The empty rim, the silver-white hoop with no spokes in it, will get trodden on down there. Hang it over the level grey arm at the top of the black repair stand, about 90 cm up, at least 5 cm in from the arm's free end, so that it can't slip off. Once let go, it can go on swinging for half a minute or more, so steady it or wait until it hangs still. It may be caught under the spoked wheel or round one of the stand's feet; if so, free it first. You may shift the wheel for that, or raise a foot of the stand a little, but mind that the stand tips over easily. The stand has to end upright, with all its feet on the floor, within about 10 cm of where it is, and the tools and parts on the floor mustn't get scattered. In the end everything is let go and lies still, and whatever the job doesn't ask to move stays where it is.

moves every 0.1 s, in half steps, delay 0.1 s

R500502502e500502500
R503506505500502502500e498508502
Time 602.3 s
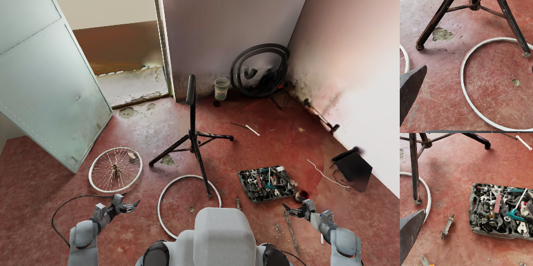C551 R628753335470559575593500537101e619722193 L405752343534563569590499457102e405720201

R506512511503506505500e496516503
R512520516504508509500e495524505
R512528520504510511500e495532507
R514536526507512513500e494538511
R509544531508512517500e493544514
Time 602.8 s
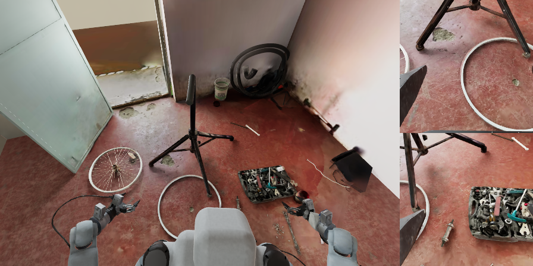C551 R629756338471556578595504532101e619725194 L405752343534563569590499457102e405720201

R506552538506514519500e492550520
R503560542506516521500e493556524
R494568548505514522500e490560529
R485576554503514524500e491564537
R472582563503514524500e491566543
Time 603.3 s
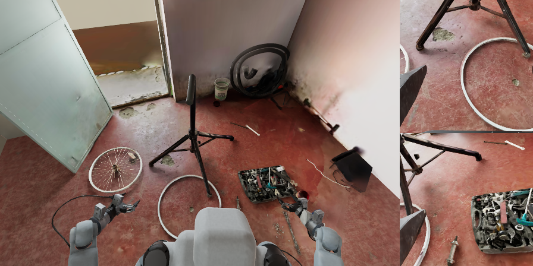C551 R630772350474546585596520519101e616740201 L405752343534563569590499457102e405720201

R459590568501512524500e489568547
R442592573499510527500e489568555
R427592581497508525500e488568562
R407594583497504523500e488566568
R389590587494502522500e489562574
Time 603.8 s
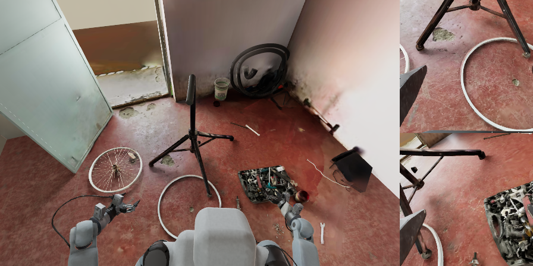C551 R617795368473541587591540510101e614757214 L405752343534563569590499457102e405720201

R375588585492500520500e488558580
R360580584491496516500e487554586
R347576579490492512500e489548592
R338566575489490508500e488542597
R334560567489488504500e488536599
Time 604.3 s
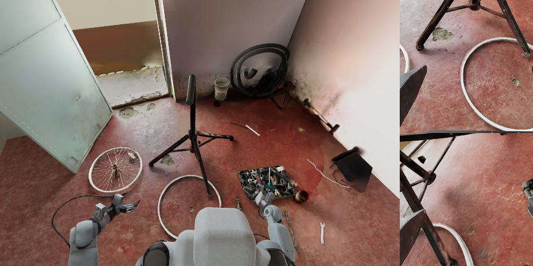C551 R583816389466543583585553508101e611770235 L405752343534563569590499457102e405720201

R334552557490486500500e486528601
R340548548491486496500e488520601
R347544538492484491500e489514602
R357542530493484485500e489506602
R374538522494484481500e488500601
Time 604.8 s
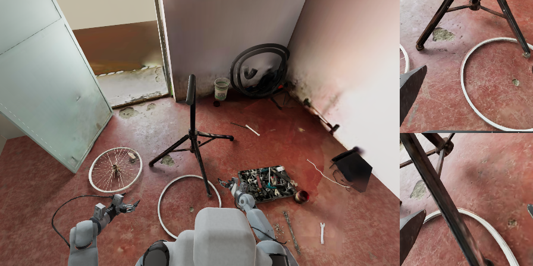C551 R543829402458552575586550513101e608776261 L405752343534563569590499457102e405720201

R389534517495484478500e488494597
R407532515497486478500e489488592
R425530512501486475500e490484588
R443530510502488473500e491480582
R460526513502490473500e489478576
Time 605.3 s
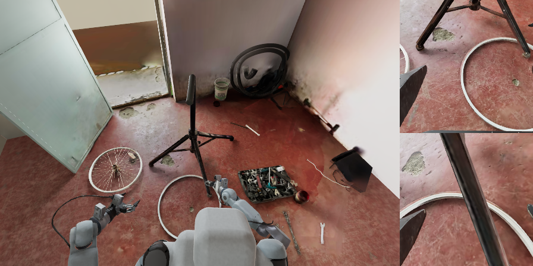C551 R519837406461562569592532523101e605774284 L405752343534563569590499457102e405720201

R472520514502490473500e490476570
R485516517505492474500e493474563
R495514517505494476500e493474555
R501512516506496478500e493478546
R503506516507496482500e494480538
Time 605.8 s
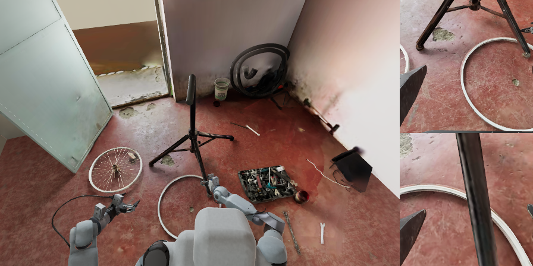C551 R514842409471567569595510530101e603768300 L405752343534563569590499457102e405720201

R505504513505498485500e496484529
R508504511504498489500e496488521
R501502506503498493500e499492513
R503502504e499496506
hold
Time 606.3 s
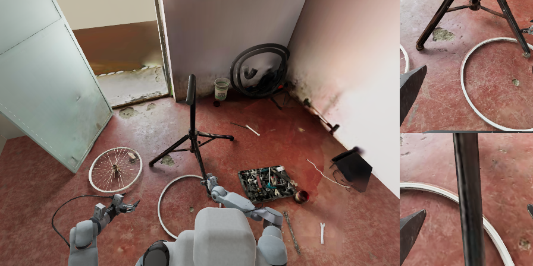C551 R515843412477567570595500532101e602765305 L405752343534563569590499457102e405720201

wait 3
L498502502e500502500
L498510509502498498500e499506504
L494522520503494493500e497514507
L494532528502490489500e495522513
L493544534502488489500e493528518
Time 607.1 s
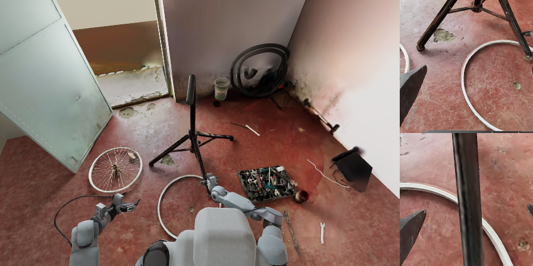C551 R515843412477567571595499532101e602764306 L404754345534562571591497459102e405721202

L494556540501488487500e492532522
L497568546501486484500e489536527
L500582549499484484500e488540531
L504596550495484485500e489542535
L513606550492482483500e488544539
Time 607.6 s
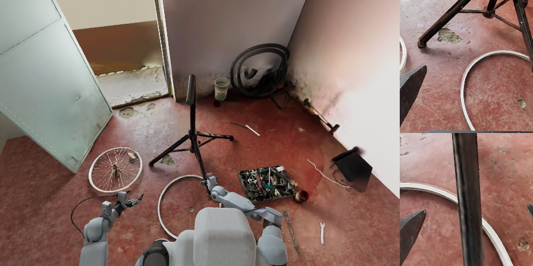C551 R515843412477567571595499532101e602764306 L402772357531558576595486472102e402730208

L520616547491482486500e488544541
L529628541487484486500e489542545
L536634535485484489500e488540550
L541638528482486493500e488538551
L546642517479488496500e487536554
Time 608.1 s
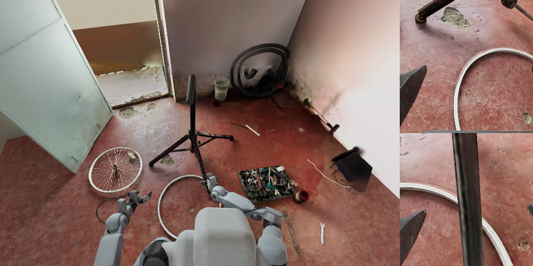C551 R515843412477567571595499532101e602764306 L407804368524563574596474491102e399741220

L546640507477488499500e487532556
L546640494476490503500e489528555
L542632485475492507500e489524555
L535624474475494509500e489520553
L528614468476496511500e490516551
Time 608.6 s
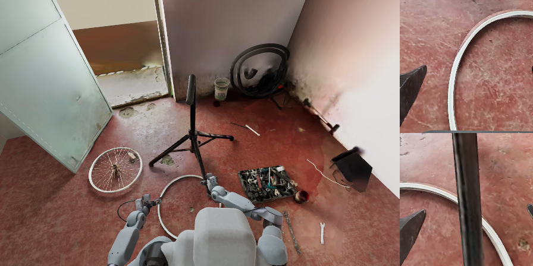C551 R515843412477567571595499532101e602764306 L417839367515577562597477506102e396748233

L518606461477496515500e490514549
L508590461479496517500e491510547
L504578458481498516500e492506540
L496566460483500516500e493504536
L490552463485500515500e494502530
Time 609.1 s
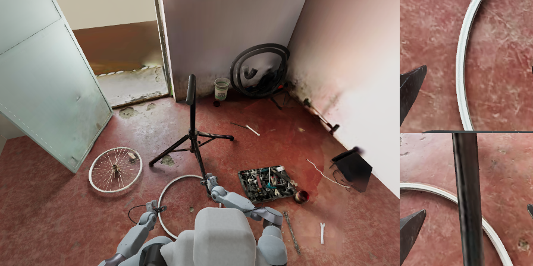C551 R515843412477567571595499532101e602764306 L420863357501589546599492513102e394751245

L488538472488500513500e495502524
L492526479493500508500e497500517
L493516487497500505500e498500511
L495508495e499500506
hold
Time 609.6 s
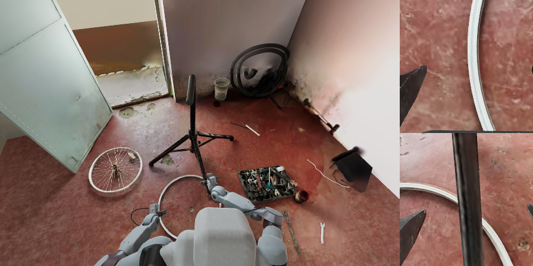C551 R515843412477567571595499532101e602764306 L418871351494592539599501513102e393751249

hold
hold
hold
R497506507500500500460 L497510505500500500460
R494510511500500500460 L496520511500500500460
R493514514500500500467 L499526513500500500460
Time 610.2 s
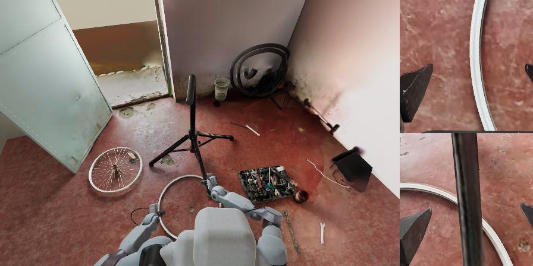C551 R515843412477567571595499532091e601765306 L417871352494592539599501513091e393752250

R495514513500500500487 L499528513500500500468
R495514513 L498526511500500500480
R497512513 L496522511500500500491
R496510511 L498520511
R496510511 L498518511
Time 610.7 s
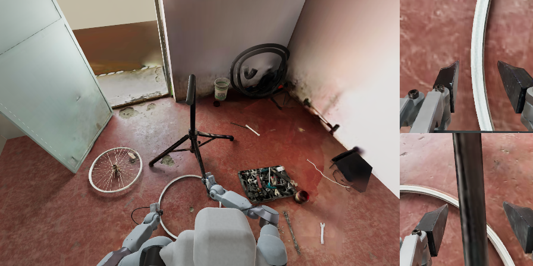C551 R513846416477567570595500531059e597765308 L416878355494592539599501513040e397756253

R496506509 L501514506
R496508509 L500508502
R496508509 L502504502
R496508509
R498508509 L504500501
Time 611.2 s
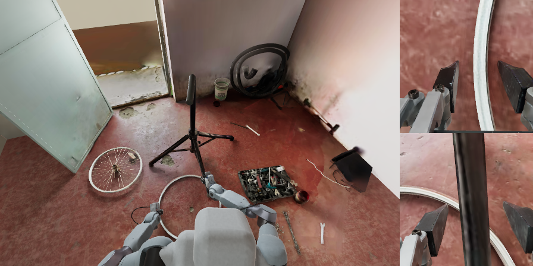C551 R512849418477567570595499531059e594765309 L416880356493592539599501513040e398758254

R498508509
R497508507
R497506507
R495506507
R495506507
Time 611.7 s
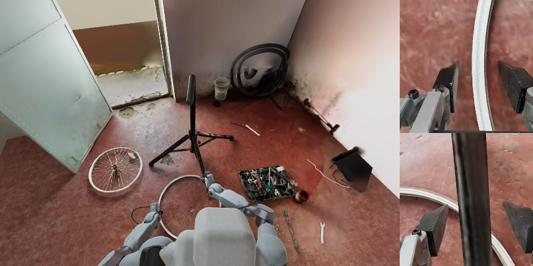C551 R511850420477567570595499531059e592765311 L416880356493592539599501513040e398758254

R497504507
R497506507e496492511
R497506507e495492513
R497506507
R497506507
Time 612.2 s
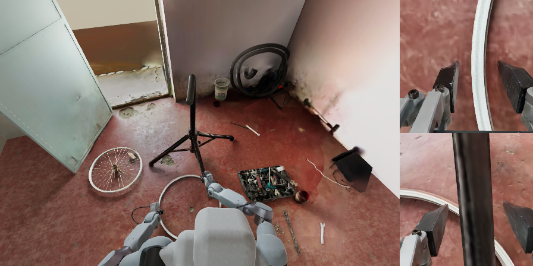C551 R510852421477567571595499531059e590765312 L416880356494592539599501513040e398758254

R497506505
R496502503
hold
hold
hold
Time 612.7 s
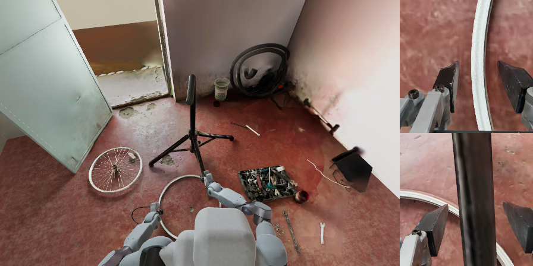C551 R510853422477567571595499531059e589765313 L416880356494592539599501513040e398758254

R500500500500500500460 L500500500500500500460
R500500500500500500460 L500500500500500500460
R500500500500500500460 L500500500500500500473
R500500500500500500470 L500500500500500500486
R500500500500500500470 L500500500500500500486
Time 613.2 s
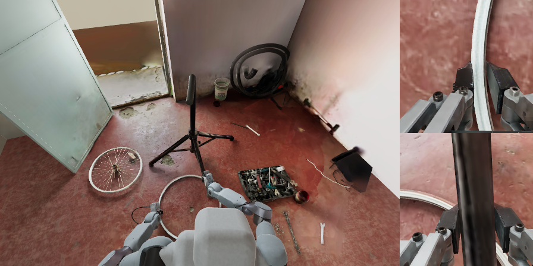C551 R510853422477567571595499531031e589764313 L416880356494592539599501513015e398758254

R500500500500500500470 L500500500500500500486
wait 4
R498494502498500500490
R497486505496500499490
R497480507494500499490
R496474511496500499490
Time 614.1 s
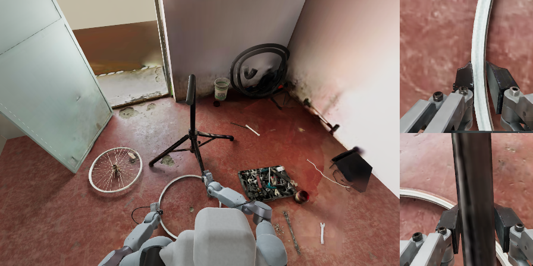C551 R510853422478569568595499532031e589764314 L416880356494592539599501513015e398758254

R495468513498500498490
R493466516498502498490
R493466518496502499490
R493466518
R493464518498500500490
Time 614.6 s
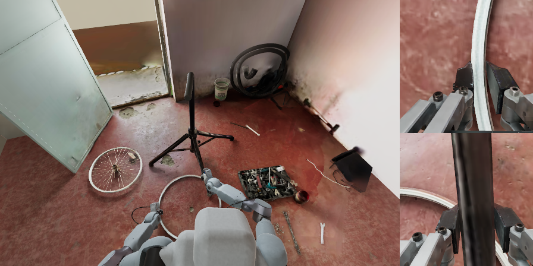C551 R510849423479574564595499531031e589762317 L416880356494592539599501513015e398758254

R492464520498500500490e501474526
R493470518e503478522
R495476515
R495482513
R495482513
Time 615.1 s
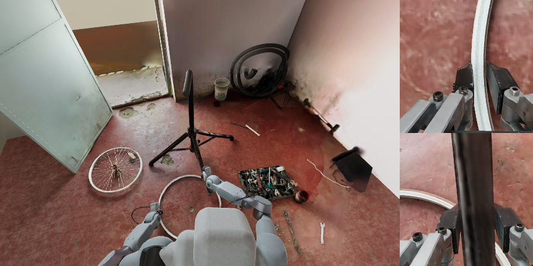C551 R509847424480576562595499532031e589759320 L416880356494592539599501513015e398758254

R495482513
R495482513
R495482513
R495482513
R495476515502500502490 L500488500498500502490
R493472518500500500490 L500478500499500506490
R493470518 L499468504499500506490
R493474518 L499466504499500506490
R493476516502502502490e500478520 L499464506501500506490
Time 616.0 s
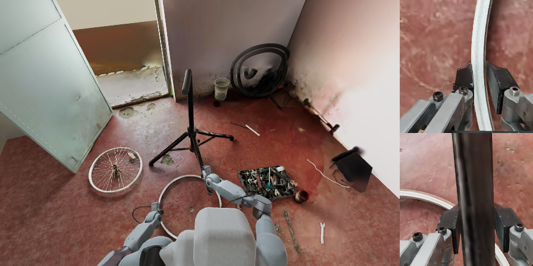C551 R509845424480577561595499532031e588757321 L417876355491592538599505513015e397757253

R493474516e501474522 L499468506501498506490
R493476516 L497468507501498506490
R495480513 L498466509501500506490e484484512
R495482513 L498464509502500508490e481480514
R495482513 L496464511502500508490
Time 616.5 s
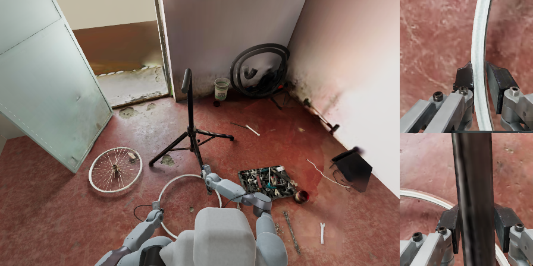C551 R509844425481578560595499532031e589755323 L417869355486592537599510513015e395755253

R495482513e501482514 L485474507
R495482513e501480516 L473478506501500504490
R495480513 L464482503
R495482513 L464482502501500506490
R495484513 L464484502e478470511
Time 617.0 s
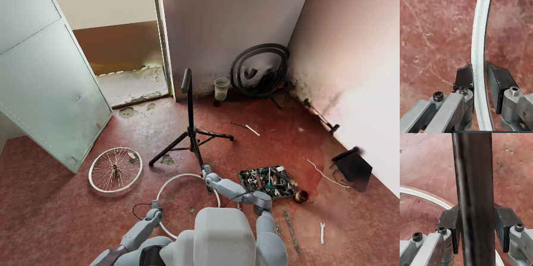C551 R509844425481578560595498532031e589753325 L414864355483591537598513513015e392750254

R494484511 L464488502e478470513
R494484511 L460492502
R496484511e501484514 L461496500
R494484511e501482514 L459496498
R494484511 L457496501
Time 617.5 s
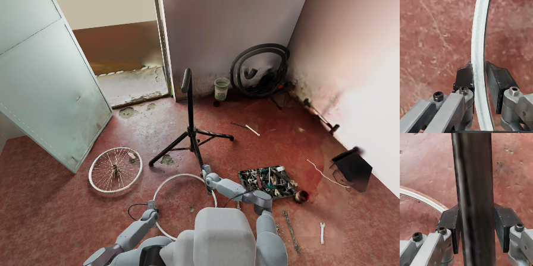C551 R509844425481578560595499532031e589752325 L407863354483591537598513512014e388745255

R496486511 L457496501
R496486511 L464496502
R496486511 L464496502
R496486511 L460496502
R496486511 L455496501
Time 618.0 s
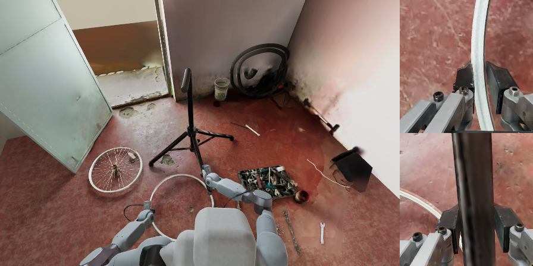C551 R509844425481577560595499532031e589751326 L401863353483591537598513512014e386741255

R496486511 L457496501
R496486511e501486512 L459496500
R496486511e501484512 L461494500
R496486511 L464494502
R496486511 L472496504
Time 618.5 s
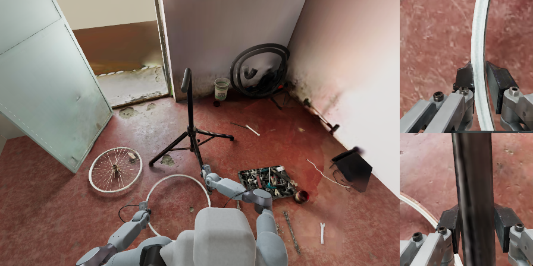C551 R509844425481577560595499532031e589750327 L394863352483591537598514512014e384738255

R496486511 L474496503
R496486511 L472494504
R496486511 L470494504
R496486511 L472494504
R496486511 L474496503
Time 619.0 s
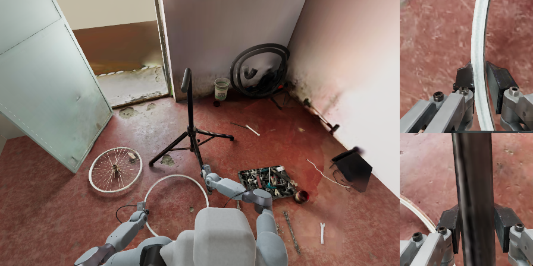C551 R509844425481577560595499532031e589750327 L390863352483591537598514512014e383736255

R496488511 L474496503
R496488511 L474494503
R496486511 L474494503
R496486511 L477494505
R496486511 L478494505
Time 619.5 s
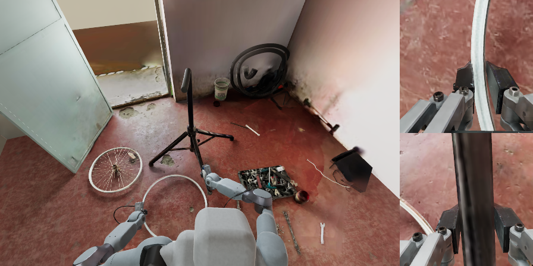C551 R509844425481577560595499532031e589750327 L387863351483591537598514512014e382734255

R496486511 L478494505
R496486511 L478496503
R496486511 L476496503
R496486511e498486511 L476494503
R496486511e498486511 L477494505
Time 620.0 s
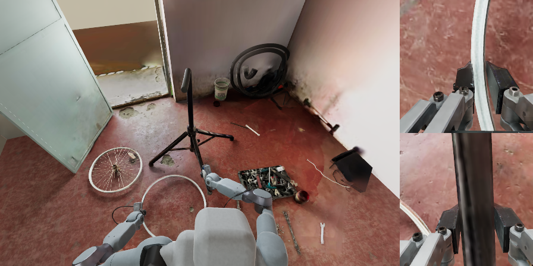C551 R509844425481577560595499532031e589750327 L385863351483591537598514512014e382734255

R496486511 L477494505
R496488511 L478494505
R496488511 L483494506
R496488511 L487494505
R496488511 L487494505
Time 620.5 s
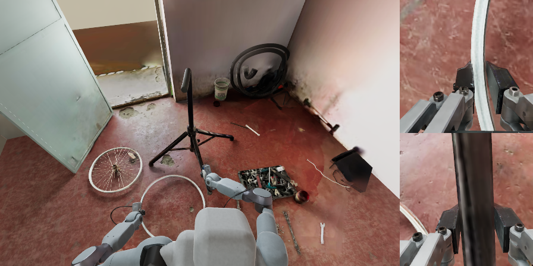C551 R509844425481577560595499532031e589749328 L383863351483591537598514512014e382733256

R496488511 L487494505
R496488511 L487494507
R496486511 L489496504
R496488511 L493496504
R496488511 L495498503
R496486511
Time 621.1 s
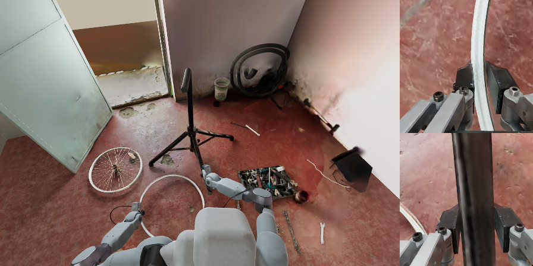C551 R509844425481577560595499532031e589749328 L382863351482591537598514513014e381732256

R496486511
R496488511
R496488511
R497494507
R499502504507500505490
R498504502507500505490
R500506500505502503490
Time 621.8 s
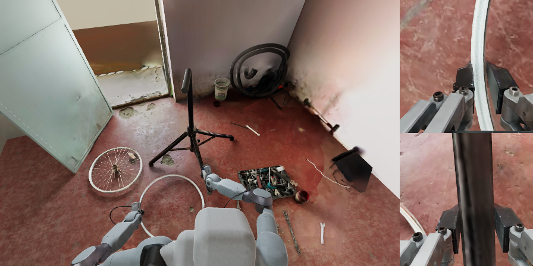C551 R509845425480576562595499532031e590749327 L382863351482591537598515513014e381732256

R500504502507502503490
R500506500507502503490
R500506500505500503490
R498502502
R500502502505500503490
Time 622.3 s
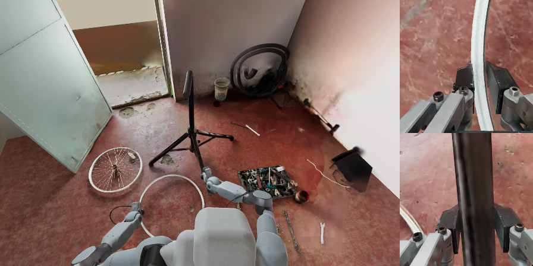C551 R509848424479574564595499532031e590751326 L382863351482591537598515513014e381732256

R500502502507502503490
R500502502
R500502502
R500502500505500503490
R500504500
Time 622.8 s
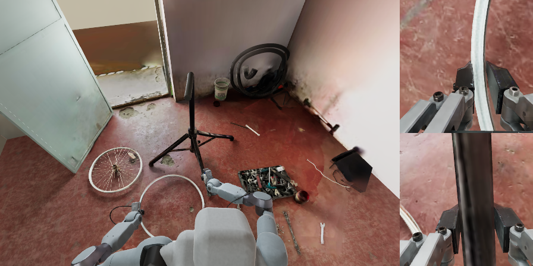C551 R510849423479572566595499532031e591753324 L382863351482591537598515513014e381732256

hold
R500502502502502502490
R500504500
R500504500505502503490
R500504500
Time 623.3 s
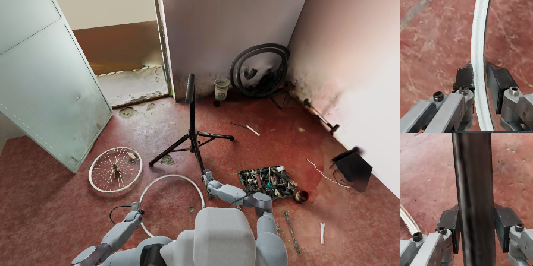C551 R510851423478570568595499532031e591754323 L382863351482591537598515513015e381732256

hold
hold
R498496502
R498496502
R498496502
R498496502
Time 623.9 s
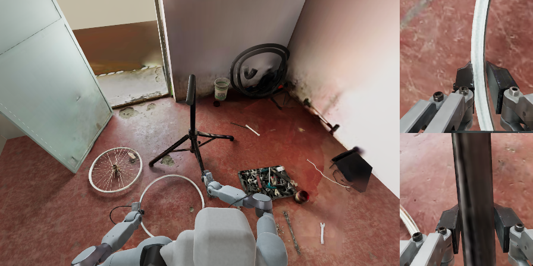C551 R510852422478569569595499531031e590755323 L382863351482591537598515513015e381732256

R498496502
R498496502
hold
R498498502502500500534
R498498502502500500534
R500502498500498500529
R506516489498498498511
R508516490
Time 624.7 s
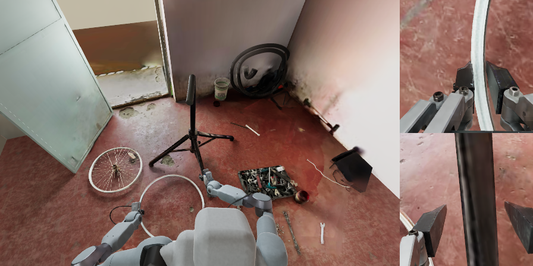C551 R509849424477567570595500531063e590754323 L382863351482591537598515513015e381732256

R507512492
R505508497
R504504499
hold
hold
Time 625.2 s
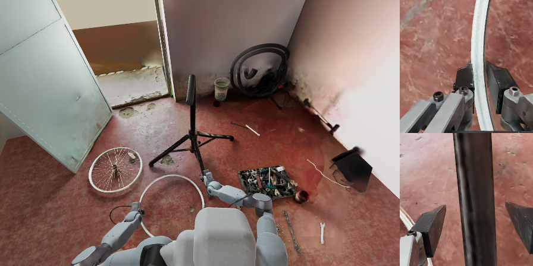C551 R509851423477568570595500531064e591754323 L382863351482591537598515513015e381732256

R503494493
R505488485
R508470470
R505456456
R503452454
R498450460
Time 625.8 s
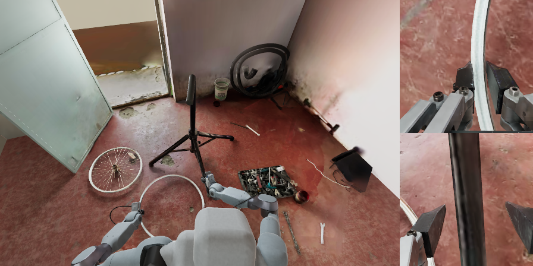C551 R513846416478568570595499531064e598753321 L382863351482591537598515513015e381732256

R495468478
R493484495
R495492503
R496492503
R496494503
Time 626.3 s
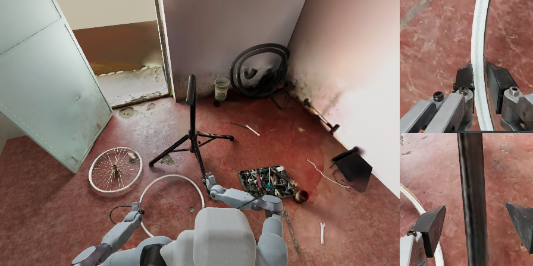C551 R513842412477568569595499532064e603752319 L382863351482591537598515513015e381732256

R498496502
hold
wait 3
R495542446487508505500e497518486
R487632321460522513500e494554450
R478694202437530513500e491582418
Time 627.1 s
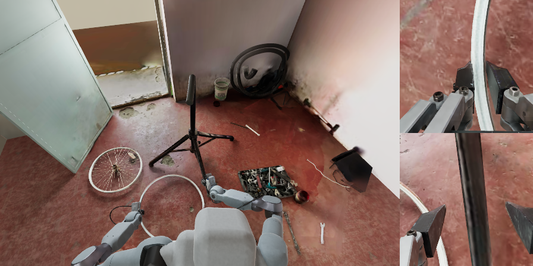C551 R514847405479572566597505525064e603753318 L382863351482591537598515513015e381732256

R480628286458516507500e492554442
R483564362474508503500e496532462
R496522444488508502500e498514482
R494518462494502501500
R497502496
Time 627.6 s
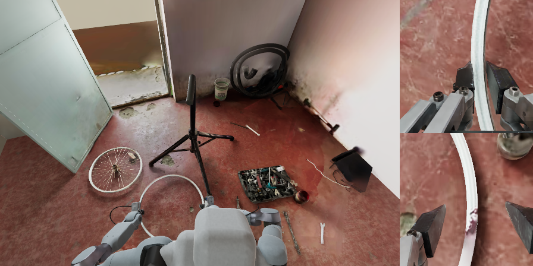C551 R511872364483588545598515510064e601764306 L382863351482591537598515513015e381732256

hold
hold
hold
R498510502500500500472
R497516507500500500472
R497516507500500500481
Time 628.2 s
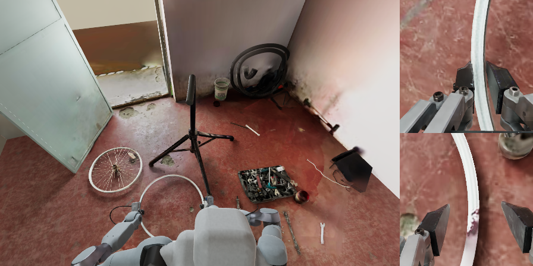C551 R510872365483587545598515509048e601765306 L382863351482591537598515513015e381732256

R499516506
R497514505
R499514504
R497512505
R499512504
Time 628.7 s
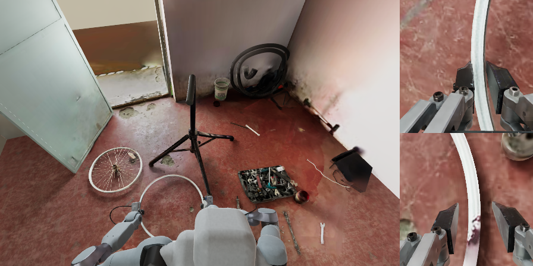C551 R510876367483587545598515509037e598766307 L382863351482591537598515513015e381732256

R498510502
R498510500
R496510501
R496512501
R498512502
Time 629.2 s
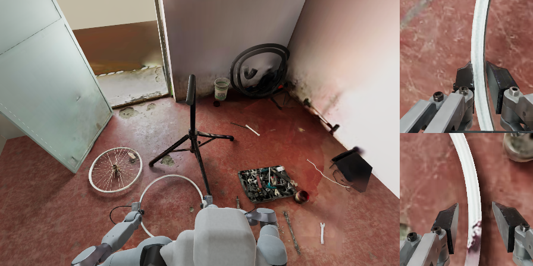C551 R509877368483587545599515509037e597766307 L382863351482591537598515513015e381732256

R500510502
R498510502
R496510501
R496512501
R498508500
